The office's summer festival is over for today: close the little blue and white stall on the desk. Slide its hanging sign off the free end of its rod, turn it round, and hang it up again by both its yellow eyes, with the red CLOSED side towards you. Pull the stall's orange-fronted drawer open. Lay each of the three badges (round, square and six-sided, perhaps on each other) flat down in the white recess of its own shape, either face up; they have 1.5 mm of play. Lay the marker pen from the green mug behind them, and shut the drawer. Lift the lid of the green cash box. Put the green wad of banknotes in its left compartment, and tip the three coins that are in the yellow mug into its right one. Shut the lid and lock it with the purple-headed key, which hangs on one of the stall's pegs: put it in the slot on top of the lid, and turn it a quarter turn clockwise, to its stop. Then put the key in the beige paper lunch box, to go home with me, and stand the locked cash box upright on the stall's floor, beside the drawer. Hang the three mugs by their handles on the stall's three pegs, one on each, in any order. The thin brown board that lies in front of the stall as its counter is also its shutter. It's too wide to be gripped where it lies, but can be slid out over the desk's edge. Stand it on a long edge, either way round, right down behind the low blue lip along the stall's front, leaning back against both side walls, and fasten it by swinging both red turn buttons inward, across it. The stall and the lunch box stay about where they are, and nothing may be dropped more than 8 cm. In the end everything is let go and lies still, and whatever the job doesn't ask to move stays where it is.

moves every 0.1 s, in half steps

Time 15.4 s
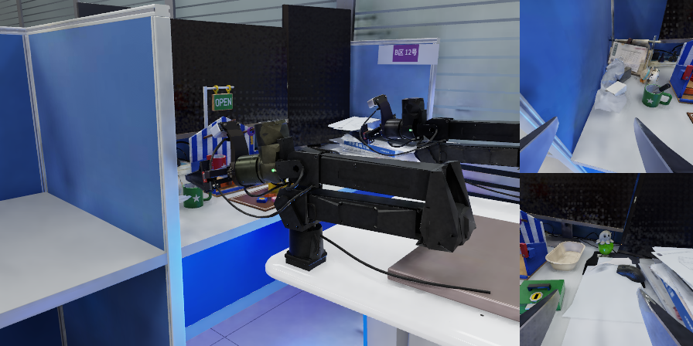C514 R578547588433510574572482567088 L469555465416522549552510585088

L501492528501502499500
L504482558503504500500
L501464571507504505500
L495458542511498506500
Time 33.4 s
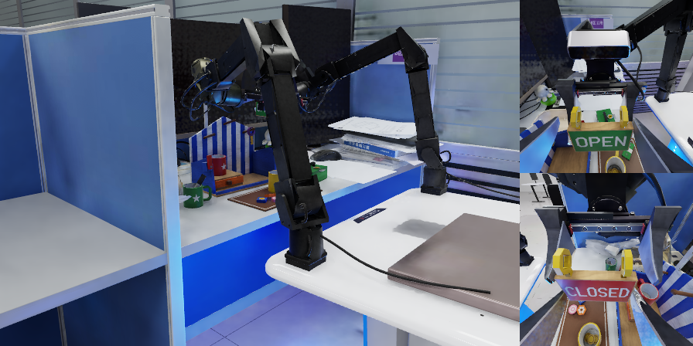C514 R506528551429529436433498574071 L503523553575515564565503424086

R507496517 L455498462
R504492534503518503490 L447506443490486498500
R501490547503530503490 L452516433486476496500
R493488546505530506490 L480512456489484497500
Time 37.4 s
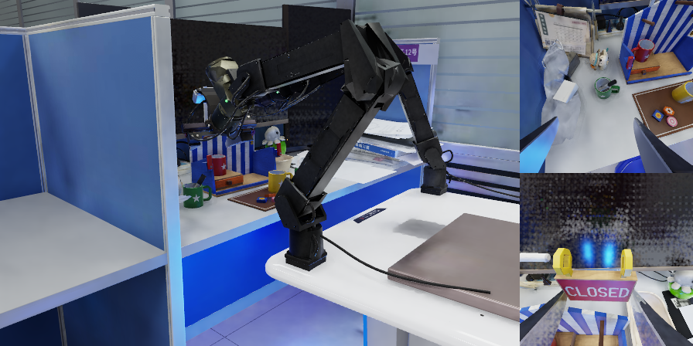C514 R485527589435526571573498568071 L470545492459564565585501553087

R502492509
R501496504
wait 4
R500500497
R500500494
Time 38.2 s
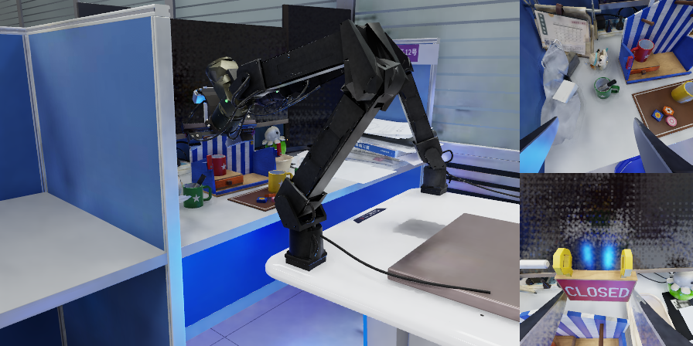C514 R485526590435525572574499567071 L470545492459564565585501553087

R500500494
R499498493
R499498490
R499498490
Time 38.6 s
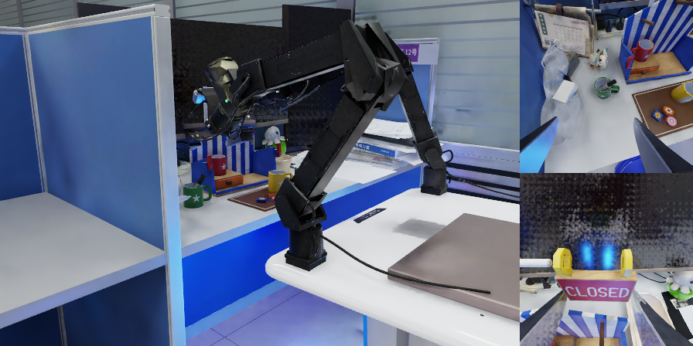C514 R485526589435525572574499567071 L470545492459564565585501553087

R499500493
R499500496
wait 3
R499498496
R499498496
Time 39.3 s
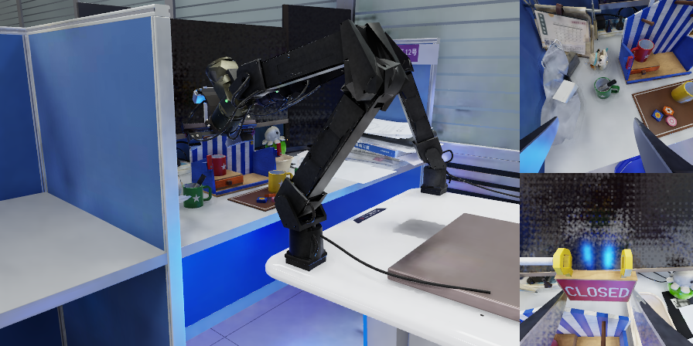C514 R485526588435525572574499567071 L470545492459564565585501553087

R499498496
hold
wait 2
R497500497
R496500496
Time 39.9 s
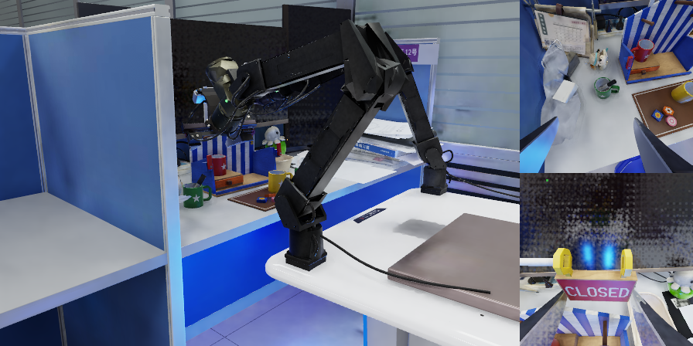C514 R485525588435525572574499567071 L470545492459564565585501553087

R493502495
R493506495
R492508494
R491506492
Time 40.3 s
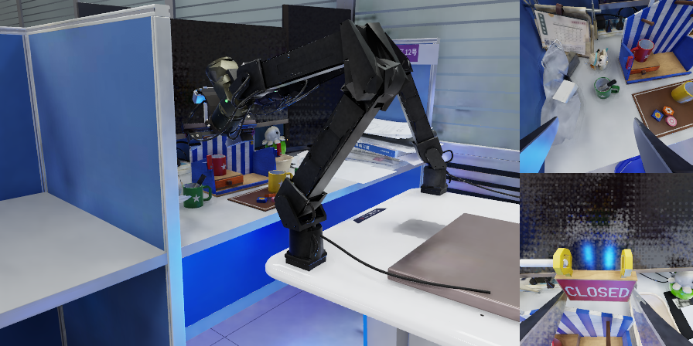C514 R484525587435525572574499567071 L470545492459564565585501553087

R493506495
R499506499
R500504500
R500504500
R500504500
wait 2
R492502494
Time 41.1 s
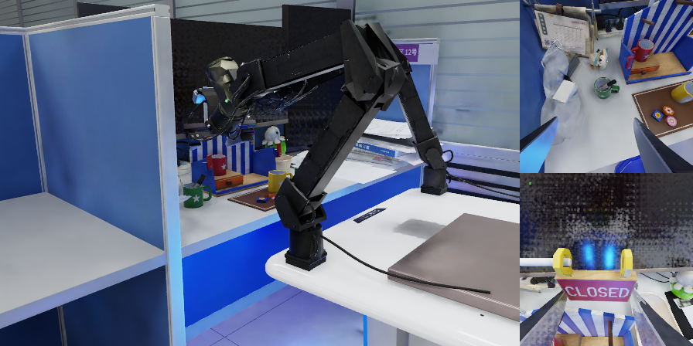C514 R483525587435525572574499567071 L470545492459564565585501553087

R487502488
R481500482
R481498482
R483498483
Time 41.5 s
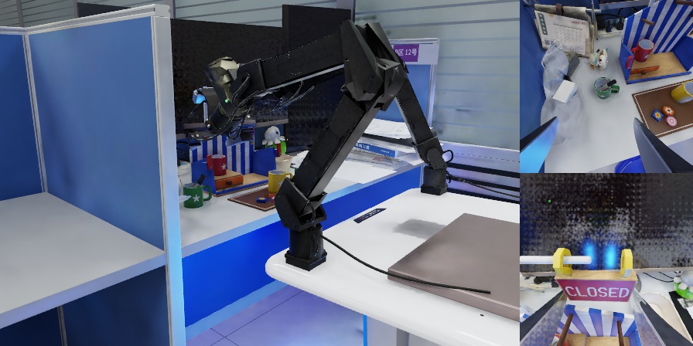C514 R480526584435525572574499567071 L470545492459564565585501553087

R484498485
R487498488
R489498491
R492498494
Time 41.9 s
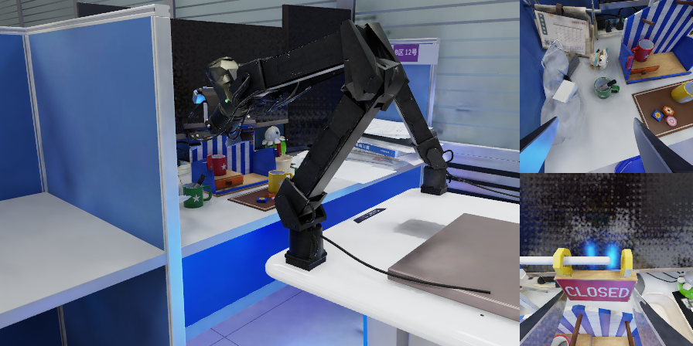C514 R478526581435525572574499567071 L470545492459564565585501553087

R495498494
R495498494
R495498494
R493498493
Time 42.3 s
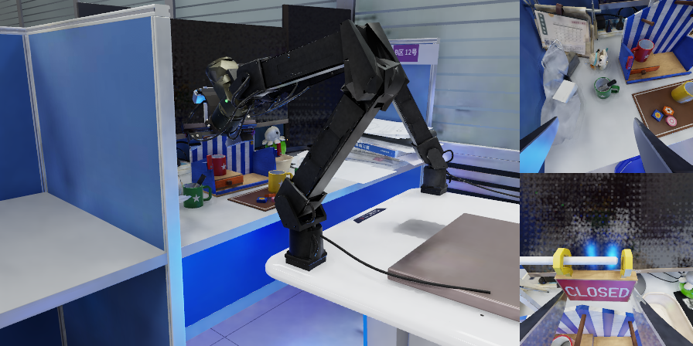C514 R477526581435525572574498567071 L470545492459564565585501553087

R493498493
R495498494
R493498495
R493496495
